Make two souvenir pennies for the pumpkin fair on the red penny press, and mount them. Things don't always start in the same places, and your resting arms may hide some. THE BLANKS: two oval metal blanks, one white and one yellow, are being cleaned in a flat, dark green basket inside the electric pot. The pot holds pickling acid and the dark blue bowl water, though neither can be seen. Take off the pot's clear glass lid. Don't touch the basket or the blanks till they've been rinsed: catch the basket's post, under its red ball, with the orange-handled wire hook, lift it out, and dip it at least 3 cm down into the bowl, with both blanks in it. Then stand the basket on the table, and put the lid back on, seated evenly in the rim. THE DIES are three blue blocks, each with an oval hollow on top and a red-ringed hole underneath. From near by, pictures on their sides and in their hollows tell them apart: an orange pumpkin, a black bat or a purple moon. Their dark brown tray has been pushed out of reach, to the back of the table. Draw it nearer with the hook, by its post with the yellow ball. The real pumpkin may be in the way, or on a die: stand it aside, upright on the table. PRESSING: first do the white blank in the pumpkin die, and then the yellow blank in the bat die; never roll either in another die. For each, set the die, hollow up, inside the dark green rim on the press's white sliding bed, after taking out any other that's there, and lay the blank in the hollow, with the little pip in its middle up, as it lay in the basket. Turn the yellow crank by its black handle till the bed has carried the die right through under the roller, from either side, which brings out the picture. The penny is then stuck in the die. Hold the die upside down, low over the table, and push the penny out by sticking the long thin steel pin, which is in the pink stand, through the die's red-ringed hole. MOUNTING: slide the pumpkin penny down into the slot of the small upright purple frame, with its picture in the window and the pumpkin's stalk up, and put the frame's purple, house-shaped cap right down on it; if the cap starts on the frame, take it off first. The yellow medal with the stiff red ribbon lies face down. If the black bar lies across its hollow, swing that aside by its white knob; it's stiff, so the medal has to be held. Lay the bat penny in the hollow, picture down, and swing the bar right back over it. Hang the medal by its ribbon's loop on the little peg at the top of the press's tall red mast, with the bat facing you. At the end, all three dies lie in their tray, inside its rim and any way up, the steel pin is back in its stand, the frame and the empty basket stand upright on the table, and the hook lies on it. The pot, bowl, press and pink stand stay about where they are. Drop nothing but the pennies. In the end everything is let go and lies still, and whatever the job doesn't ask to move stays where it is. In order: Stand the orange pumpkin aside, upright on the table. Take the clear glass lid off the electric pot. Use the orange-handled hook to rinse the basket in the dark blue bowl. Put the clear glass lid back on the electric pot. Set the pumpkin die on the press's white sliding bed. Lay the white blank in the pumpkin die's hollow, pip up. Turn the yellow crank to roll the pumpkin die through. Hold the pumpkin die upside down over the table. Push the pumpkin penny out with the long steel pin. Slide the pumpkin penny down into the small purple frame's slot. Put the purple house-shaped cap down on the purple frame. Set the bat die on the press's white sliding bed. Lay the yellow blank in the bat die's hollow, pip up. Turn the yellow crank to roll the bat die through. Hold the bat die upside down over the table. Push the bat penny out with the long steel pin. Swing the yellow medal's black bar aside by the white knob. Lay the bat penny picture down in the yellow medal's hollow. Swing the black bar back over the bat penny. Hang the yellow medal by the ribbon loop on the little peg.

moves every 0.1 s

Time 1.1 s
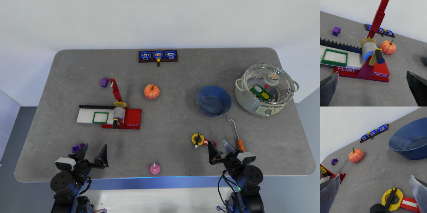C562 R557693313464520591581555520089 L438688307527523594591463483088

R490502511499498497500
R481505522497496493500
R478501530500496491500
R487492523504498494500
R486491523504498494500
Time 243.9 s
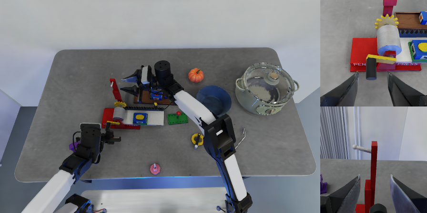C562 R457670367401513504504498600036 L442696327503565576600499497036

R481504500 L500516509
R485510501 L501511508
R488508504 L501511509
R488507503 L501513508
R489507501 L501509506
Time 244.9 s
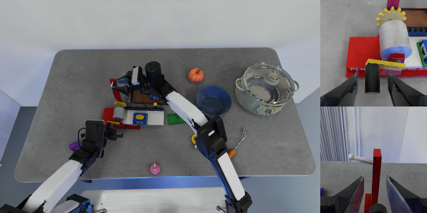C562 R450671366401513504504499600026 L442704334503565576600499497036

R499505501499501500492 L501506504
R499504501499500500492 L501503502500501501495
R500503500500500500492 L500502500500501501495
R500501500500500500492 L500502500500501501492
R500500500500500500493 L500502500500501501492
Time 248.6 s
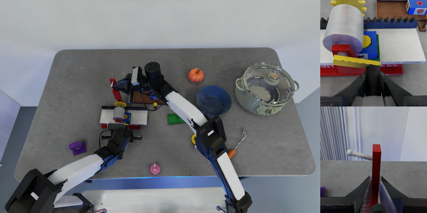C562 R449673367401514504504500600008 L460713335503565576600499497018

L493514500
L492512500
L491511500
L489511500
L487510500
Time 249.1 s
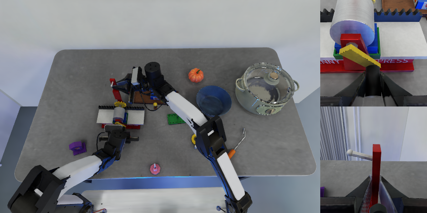C562 R449673367401514504504500600008 L456717335504564577600498497018

L487508500
L486506500
L486505500
L486503500
L486501500
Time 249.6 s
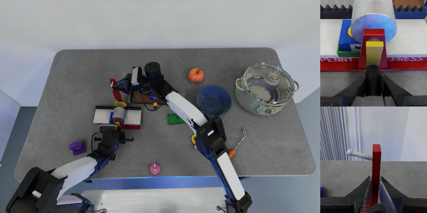C562 R449673367401514504504500600008 L450718335504564576600497497018

L485499500
L485497500
L486495500
L487493500
L488490500
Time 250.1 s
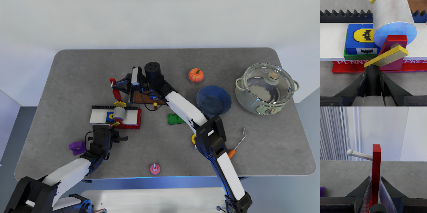C562 R449673367401514504504500600008 L444716335504564576600498497018

L489487500
L492483500
L495481500
L499481499
L503481499
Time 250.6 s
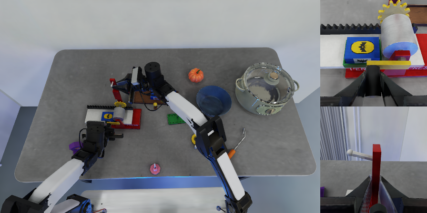C562 R449673367401514504504500600008 L441707335503564576600499497018

L507482499
L511483498
L515486498
L519488498
L517492498
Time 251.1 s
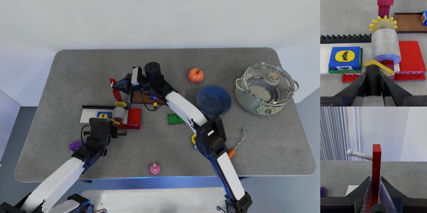C562 R449673367401514504504500600008 L446700335502564577600501497018

L514496498
L511499499
L511499499
L511499499
L509500499
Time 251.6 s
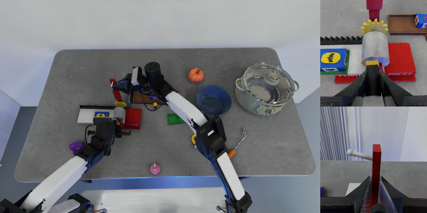C562 R449673367401514504504500600008 L450699335502564577600500497018

L506500499
L504500499
L503501499
L503501499
L503501499
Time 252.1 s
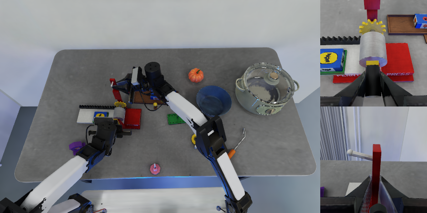C562 R449673367401514504504500600008 L451699335503564576600500497018

L502501499
hold
hold
R500500500500500500532 L501501499500500500518
R500500500500500500532 L501501499500500500518
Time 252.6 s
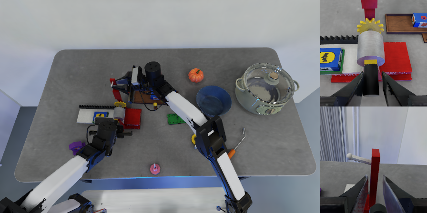C562 R449671367401512505505496600026 L452699335504565576600499495028

R501505498496500499522 L499500501500499500512
R501509496494499498506 L496499502
R500507497495499498500 L496499502
R500505498497499499500 L497498502
R500502498 L498498501
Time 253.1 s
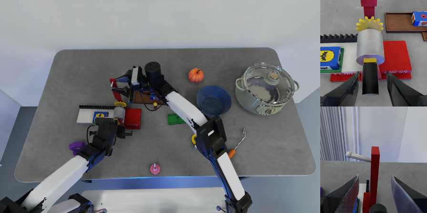C562 R449672367401513505505499600040 L452699334504565575600499496035

R500502498 L499498501
R514500496 L498486494
R529497493 L498474486
R535491492 L497470482
R535490489 L486481484493501502500
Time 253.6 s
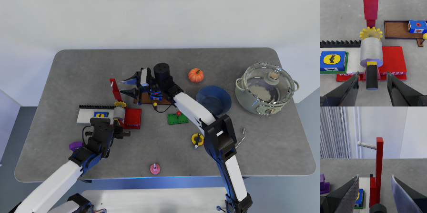C562 R460672364401514505505501600040 L450689331503564577600498497035

R533494482 L476489487489501502500
R529494478 L473493488487501502500
R530493479502500500522 L476499492486502502533
R532493480502500500522 L477503498485503502533
R531494479502500500513 L479506500485504501520
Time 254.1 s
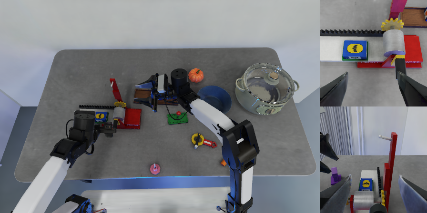C562 R475670355401514505505501600060 L437686329501577563600499499065

R519496488 L484514509484504501500
R506497495 L488522518483503501500
L493521517486503501500
L494520518488503500500
L495520520488502500500
